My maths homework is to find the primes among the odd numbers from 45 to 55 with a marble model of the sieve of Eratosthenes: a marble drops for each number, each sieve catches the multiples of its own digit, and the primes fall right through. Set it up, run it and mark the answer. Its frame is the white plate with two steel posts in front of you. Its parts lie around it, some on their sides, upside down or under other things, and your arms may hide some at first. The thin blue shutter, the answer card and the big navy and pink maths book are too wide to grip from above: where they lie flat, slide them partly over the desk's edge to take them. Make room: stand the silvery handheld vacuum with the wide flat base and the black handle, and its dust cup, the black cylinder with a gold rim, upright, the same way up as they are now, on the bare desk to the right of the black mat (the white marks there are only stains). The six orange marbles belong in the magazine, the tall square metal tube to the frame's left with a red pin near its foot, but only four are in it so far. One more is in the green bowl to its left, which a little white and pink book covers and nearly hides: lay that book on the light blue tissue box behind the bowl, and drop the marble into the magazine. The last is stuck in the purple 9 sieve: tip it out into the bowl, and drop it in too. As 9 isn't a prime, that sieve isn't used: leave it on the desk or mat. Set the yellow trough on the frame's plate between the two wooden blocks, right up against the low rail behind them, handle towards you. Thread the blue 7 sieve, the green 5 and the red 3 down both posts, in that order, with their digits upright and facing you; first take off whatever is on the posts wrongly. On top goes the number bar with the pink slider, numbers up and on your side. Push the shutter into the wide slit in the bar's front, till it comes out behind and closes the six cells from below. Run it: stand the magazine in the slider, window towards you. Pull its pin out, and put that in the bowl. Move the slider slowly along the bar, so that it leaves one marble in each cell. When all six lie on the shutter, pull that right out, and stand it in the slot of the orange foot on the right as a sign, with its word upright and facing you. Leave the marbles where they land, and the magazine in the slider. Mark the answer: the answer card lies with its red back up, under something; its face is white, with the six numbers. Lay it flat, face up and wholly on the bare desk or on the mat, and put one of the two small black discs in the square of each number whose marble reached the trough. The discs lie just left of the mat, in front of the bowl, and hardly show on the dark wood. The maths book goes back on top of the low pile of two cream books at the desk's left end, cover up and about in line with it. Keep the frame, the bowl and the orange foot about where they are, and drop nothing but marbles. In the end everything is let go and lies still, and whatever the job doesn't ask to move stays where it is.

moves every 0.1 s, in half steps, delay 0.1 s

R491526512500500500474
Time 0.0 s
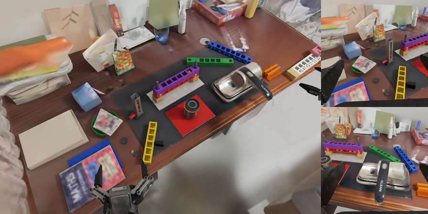C559 R617636362436528571574499567101e725639243 L471636294483528594598500518100e502644137

R483554521500502500474
R480574524496502499481
R480574524496504500495e509468538
R481574527497508501500e508470546
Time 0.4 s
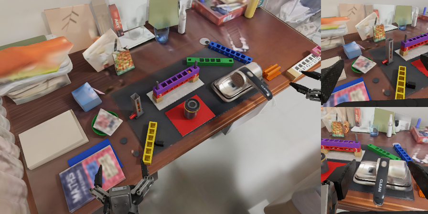C559 R614645367437527573575498566076e726637247 L471636294483528594598500518100e502644137

R480578524496510499500
R479576522496510499500
R479574522496510500500
R481570521496510500500
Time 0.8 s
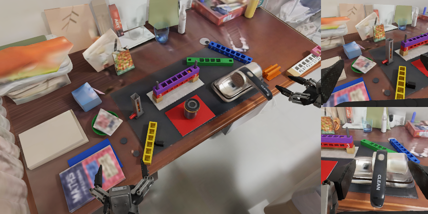C559 R610658373442527577580499560075e727632258 L471636294483528594598500518100e502644137

R487548512498506499500
R490540509498504499500
R493538512498506499500
R491538512
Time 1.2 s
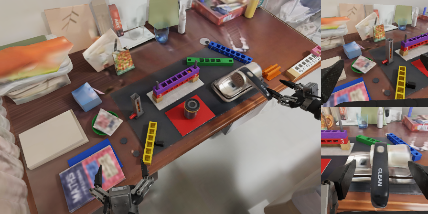C559 R607666376446527580583500556075e726629269 L471636294483528594598500518100e502644137

R492532510498504499500
R496526509
R496522505
R498518506500504500500
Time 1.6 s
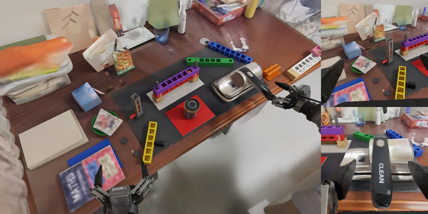C559 R606672378448527581584500554075e724627277 L471636294483528594598500518100e502644137

R498518506
R495518502
R498518506499502497500
R499512504
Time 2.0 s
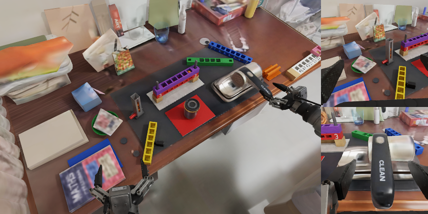C559 R605674379450527582585500552075e723626281 L471636294483528594598500518100e502644137

R500506500
R502504501
R502504501
R502504501
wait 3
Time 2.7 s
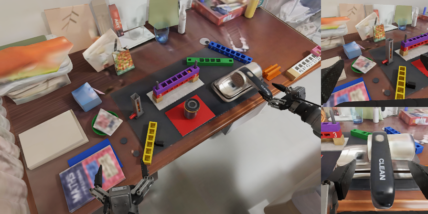C559 R605675379450528582586499552075e722625283 L471636294483528594598500518100e502644137

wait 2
R488506519
R480510535
R478508539
R485506533502500501500
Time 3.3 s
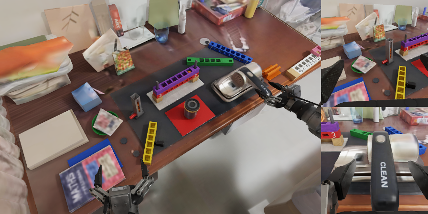C559 R602677383450528582585500552075e720624289 L471636294483528594598500518100e502644137

R490504520
R493506517
R492506516
R492504516
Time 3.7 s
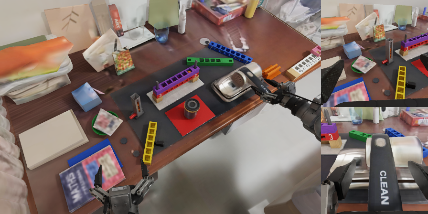C559 R600678388450527582585500552075e717622295 L471636294483528594598500518100e502644137

R493504512
R493504512
R493504512
R495504513
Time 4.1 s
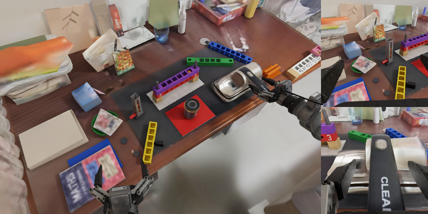C559 R598678390450527582585500552075e715622299 L471636294483528594598500518100e502644137

R497502507
R499500504500500500460
R500498500500500500460
R500498500500500500460
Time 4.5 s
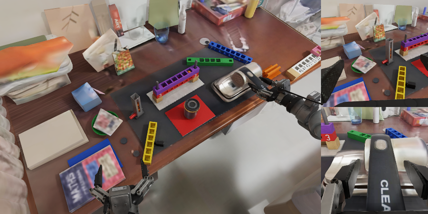C559 R597679391450527582585499552055e714621301 L471636294483528594598500518100e502644137

R500498500500500500460
R500498500500500500466
R500498500500500500466
R500498500500500500466
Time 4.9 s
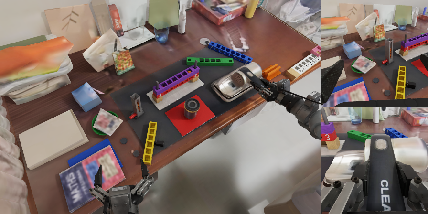C559 R597679391450527582585499552035e714621301 L471636294483528594598500518100e502644137

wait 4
R500472500510500506490
R499448502521500512490
R497430503526500516490
R496430500526498516490
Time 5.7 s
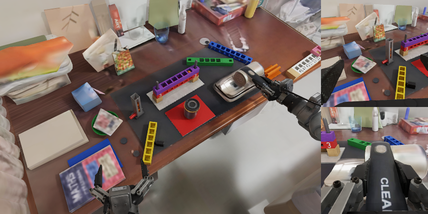C559 R598674391450519584586499551035e714622300 L471636294483528594598500518100e502644137

R505424526521502512490
R516428551512506509490
R528436571509508505490
R525440574509506504490
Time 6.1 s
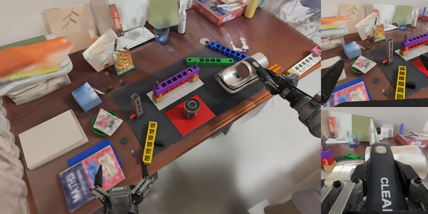C559 R601665397451509587587500549035e715622300 L471636294483528594598500518100e502644137

R526454572506506502490
R513462548506504502490
R512460547507502503490
R515462560507502503490
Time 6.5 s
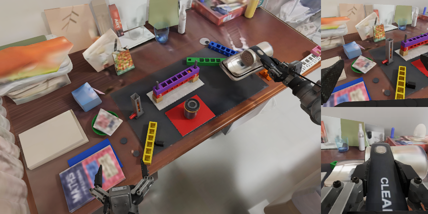C559 R606662408454509588589500546035e714621300 L471636294483528594598500518100e502644137

R528460577507504503490
R518462552507504503490
R515464549507504503490
R515468560506502502490
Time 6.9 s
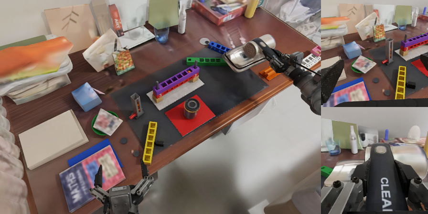C559 R610660418456508590590500544035e713620302 L471636294483528594598500518100e502644137

R526464577507504503490
R520466553507504503490
R516468551507502503490
R515472560505502504490
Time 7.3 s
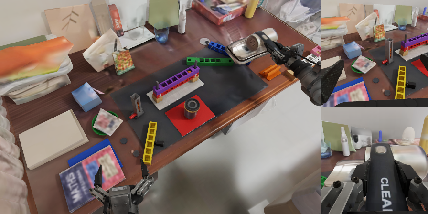C559 R615660429458508590591499542035e710619306 L471636294483528594598500518100e502644137

R529470575506506502490
R521468551507504503490
R517472550507502503490
R517476562506502502490
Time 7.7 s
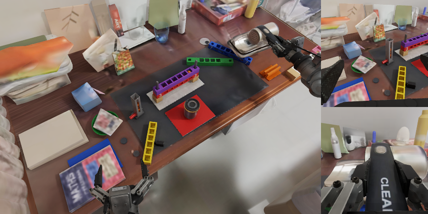C559 R619660439460509591592500540035e707619310 L471636294483528594598500518100e502644137

R528474577506506502490
R522470554507504503490
R519476550507504503490
R517480560507504503490
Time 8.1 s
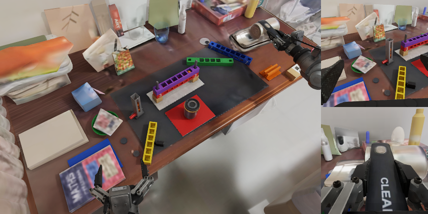C559 R624661450462509592593500538035e703618315 L471636294483528594598500518100e502644137

R525480574507504503490
R521474551507504503490
R523480552506506502490
R521486562506504502490
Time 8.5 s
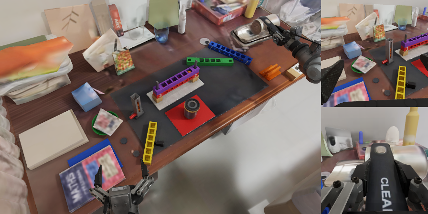C559 R628663460464509593593500536035e698619320 L471636294483528594598500518100e502644137

R525488574508506501490
R525482551507506503490
R523494545506506502490
R517508550506506502490
